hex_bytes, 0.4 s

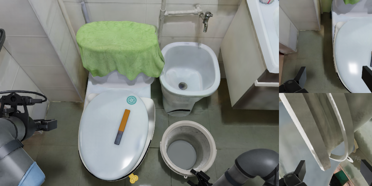R 277 1285 164, -71 32 63, -8 85 -52, 87. L -341 706 265, -2 88 48, 100 3 -1, 87. Camera 1523, 0 88 47, 100 0 0

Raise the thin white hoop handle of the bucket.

80A8198F38257FD7E2006800800800800800800007
